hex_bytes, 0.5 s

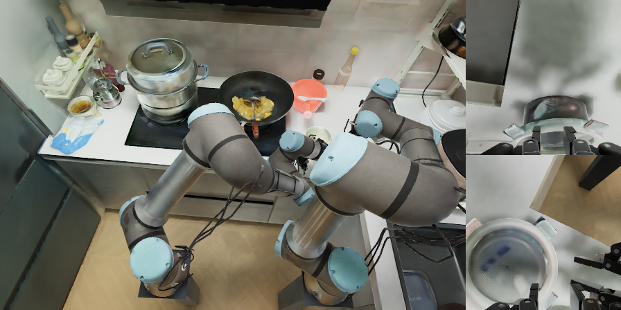R 480 888 626, 0 100 0, -94 0 -35, 35. L 442 947 603, 77 62 16, -20 -1 98, 27. Camera 1031, 1 84 55, 100 -1 0

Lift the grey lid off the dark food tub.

84E80496A8008008009B98D87EB8D180B8097F5FEF
